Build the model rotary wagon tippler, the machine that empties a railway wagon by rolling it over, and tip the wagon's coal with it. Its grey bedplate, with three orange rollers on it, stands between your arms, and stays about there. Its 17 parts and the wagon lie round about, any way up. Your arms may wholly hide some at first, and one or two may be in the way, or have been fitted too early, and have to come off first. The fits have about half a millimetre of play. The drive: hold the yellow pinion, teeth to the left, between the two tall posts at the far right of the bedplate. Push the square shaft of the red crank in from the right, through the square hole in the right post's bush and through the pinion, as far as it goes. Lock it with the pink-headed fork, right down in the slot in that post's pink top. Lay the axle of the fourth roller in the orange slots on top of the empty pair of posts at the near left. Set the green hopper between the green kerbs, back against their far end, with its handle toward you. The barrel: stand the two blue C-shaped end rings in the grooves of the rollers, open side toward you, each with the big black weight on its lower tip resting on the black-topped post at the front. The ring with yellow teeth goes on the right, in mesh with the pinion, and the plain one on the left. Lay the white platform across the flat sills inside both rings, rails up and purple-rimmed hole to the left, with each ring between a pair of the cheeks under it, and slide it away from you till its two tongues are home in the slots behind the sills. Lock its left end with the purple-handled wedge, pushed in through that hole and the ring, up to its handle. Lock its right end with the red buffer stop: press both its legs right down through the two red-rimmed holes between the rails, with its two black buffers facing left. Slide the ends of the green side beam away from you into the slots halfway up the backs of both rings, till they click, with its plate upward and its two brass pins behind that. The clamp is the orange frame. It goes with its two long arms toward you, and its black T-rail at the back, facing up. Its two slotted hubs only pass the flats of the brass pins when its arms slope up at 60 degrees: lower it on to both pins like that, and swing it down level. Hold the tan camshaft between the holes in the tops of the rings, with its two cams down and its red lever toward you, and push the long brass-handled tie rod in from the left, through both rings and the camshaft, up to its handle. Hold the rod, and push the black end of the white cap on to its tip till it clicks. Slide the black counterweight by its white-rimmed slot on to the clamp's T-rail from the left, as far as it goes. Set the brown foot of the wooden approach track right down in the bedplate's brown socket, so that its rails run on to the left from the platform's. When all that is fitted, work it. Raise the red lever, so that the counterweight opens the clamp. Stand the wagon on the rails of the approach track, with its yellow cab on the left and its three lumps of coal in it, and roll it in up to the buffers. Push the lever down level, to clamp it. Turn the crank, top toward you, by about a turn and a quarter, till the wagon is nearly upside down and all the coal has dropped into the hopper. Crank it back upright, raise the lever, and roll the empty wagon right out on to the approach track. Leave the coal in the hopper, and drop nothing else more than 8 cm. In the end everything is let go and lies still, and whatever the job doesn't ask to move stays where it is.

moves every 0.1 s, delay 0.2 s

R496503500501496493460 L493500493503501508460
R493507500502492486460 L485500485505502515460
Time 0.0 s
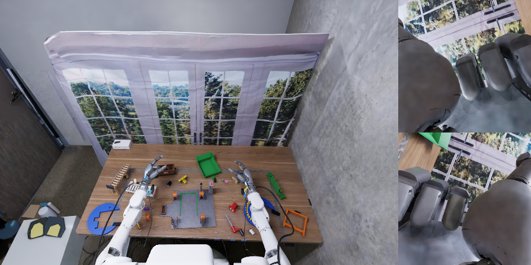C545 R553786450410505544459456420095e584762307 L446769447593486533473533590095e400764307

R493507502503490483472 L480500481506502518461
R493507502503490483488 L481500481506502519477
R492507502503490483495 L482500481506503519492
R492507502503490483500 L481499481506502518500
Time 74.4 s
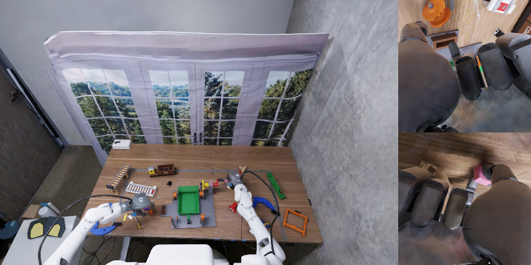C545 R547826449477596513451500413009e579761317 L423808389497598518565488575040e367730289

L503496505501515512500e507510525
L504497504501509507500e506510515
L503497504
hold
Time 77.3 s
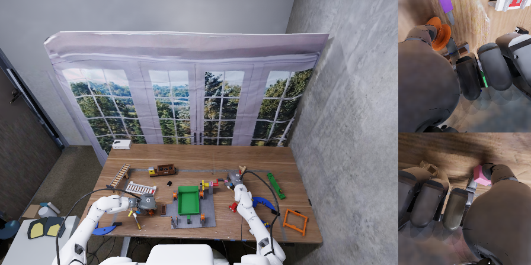C545 R547826449477596513451500413009e580761317 L423820393484597520581501559018e373738303

R500465500 L500466500
R498444504503497498493 L511456498503505501490
R496430508506495496493 L523457493505510502490
R494437507508492494493 L532470488506514502490
R492447505510490492493 L532481488506514502490
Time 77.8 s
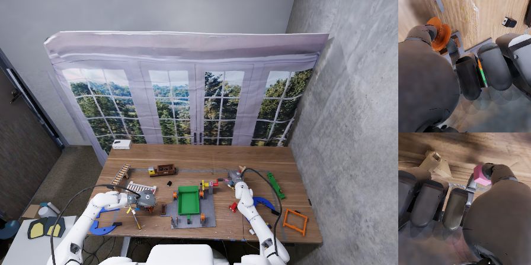C545 R547816446479597510453499412009e584759316 L426807392485596523583500556018e371734302

R493460503508492493493 L527488490505512501490
R492466502508491492493 L530490491505512501490
R491469501509489491493 L533493489506513502490
R492472502508491493493 L529494490505512501490
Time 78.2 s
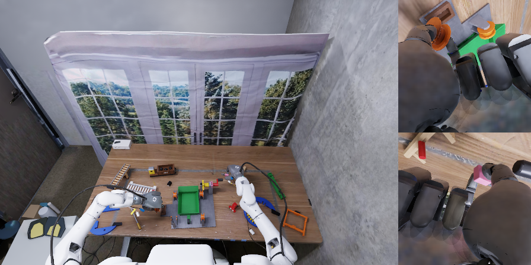C545 R546801446487598516463510407009e590755315 L437800388487594533592499540018e370732303

R492474501507491493493 L529495489505512501490
R490474500508489491493 L532495489506513501490
R492476502508491492493 L530495489505512500490e501497508
R491477502508491492493 L528498490505512501490e501496510
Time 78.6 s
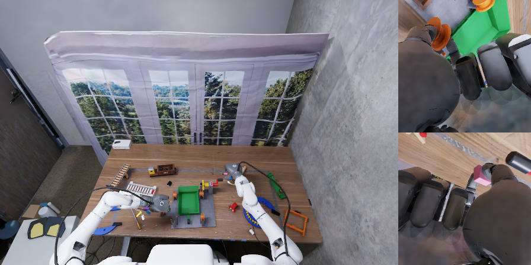C545 R544795444496598522478520405009e594751314 L449798384491590542597498524018e372735306

R490476500509489490493 L530501490506513502490
R491478501508491493493 L526501489504510501490
R491479501508491493493 L512515492501504500490
R489479499509488490493 L502529497
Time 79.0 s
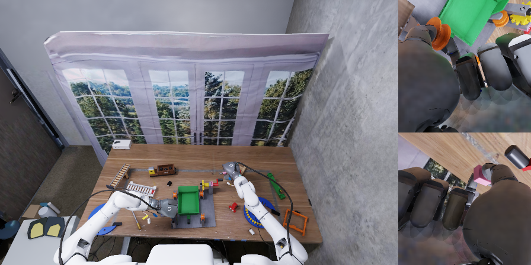C545 R541790443506595530493530405009e598748313 L460797381497587549600499508018e373736309

R488477498510486488493 L501523495e499501497
R488478498510486488493 L502509495e497495500
R488479498510486489493
R487480498510486489493
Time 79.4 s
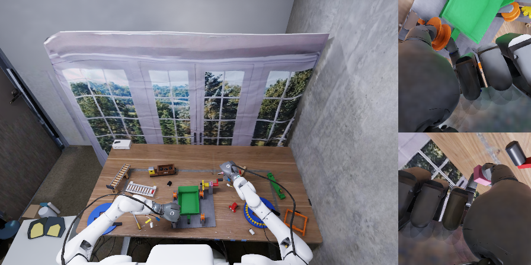C545 R539786441514591540513538409009e601744313 L462805379498587550600499506018e374738309

R488481498510486488493
R487482497510486488493
R487483497510486489493
R487484497510486489493
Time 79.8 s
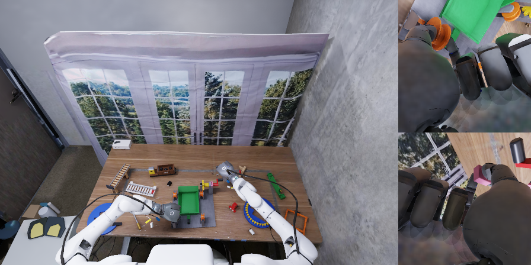C545 R536783439521582553536544418009e605739313 L462805379498587550600499506018e374737309

R488484497509486488493
R487485496509486488493
R487484497510486489493
R487486496510486489493
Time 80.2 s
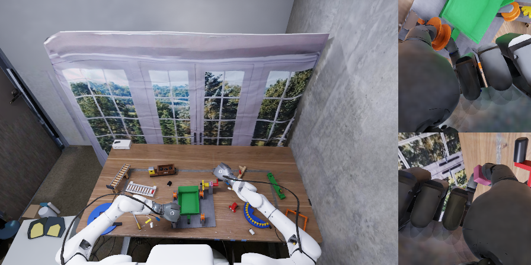C545 R533781437523572565558544431009e607735313 L462805379498587550600499506018e374737309

R487487496509486488493
R487488495509486488493
R487488496509486488493
R487489495509486488493
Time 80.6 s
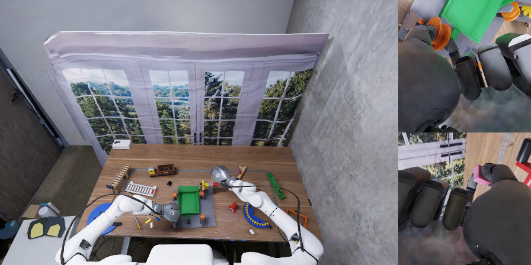C545 R530779435522560577576539448009e608732314 L462805379498587550600499506018e374737309

R486489495509486489493
R487490495509486489493
R487491495509486488493
R488492495509486488493
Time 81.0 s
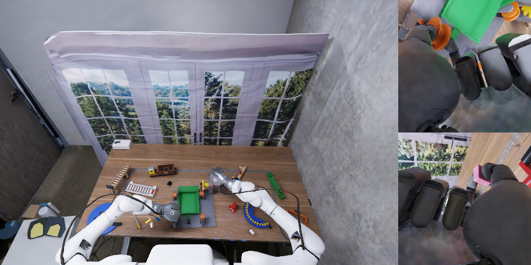C545 R526778433516548586590529467009e609729315 L462805379498587550600499506018e374737309

R487493495508485488493 Le498495501
R488494494508486488493 Le498495501
R487495495509486488493
R487498494509486488493
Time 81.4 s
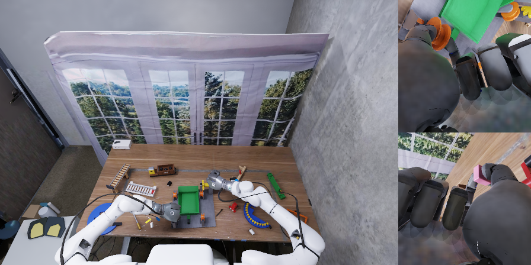C545 R523779431507536593598514487009e609728317 L462805379498587550600499506018e374736309

R491503496505491493493
R492504498502495498493
R494504500501497499493
R496504500
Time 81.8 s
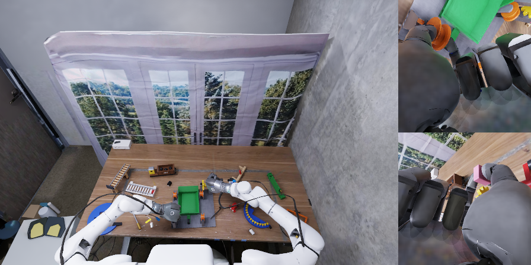C545 R521781429498528596600502501009e608728318 L462805379498587550600499506018e373736309

R496502499e497507498
R496502499502498500493e498507498
R496501500
R496501501
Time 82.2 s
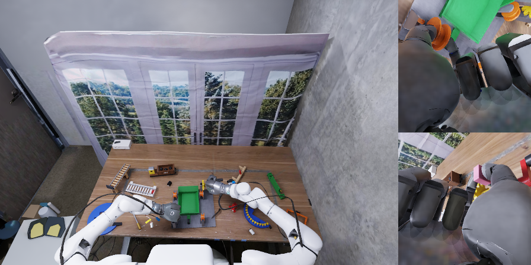C545 R520785429497527596600501503009e608730318 L462805379498587550600499506018e373736309

R495498500
R496495500
R496494501
R496493501
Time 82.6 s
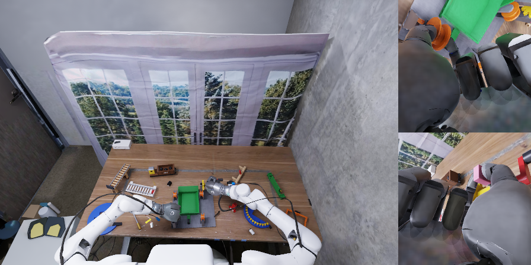C545 R520787429497527596600501503009e607731317 L462805379498587550600499506018e373736309

R496493500
R496493500
R497494501
R498496501
R499497500
hold
